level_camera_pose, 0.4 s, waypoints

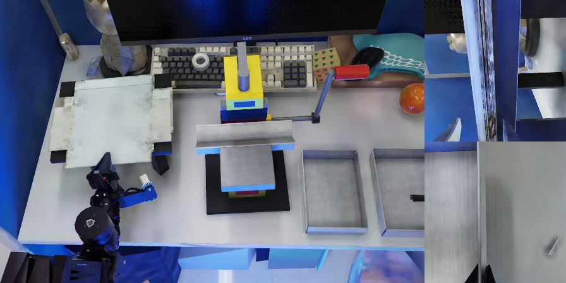R 418 939 418, -1 88 48, 100 4 -4, 2. L -279 869 489, -5 0 100, 0 100 0, 32. Camera 1011, -6 85 52, 100 7 0
R604735354499588548600504496002 L430717372495500600500600500032

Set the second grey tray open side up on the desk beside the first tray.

R604746361497585553600505497000
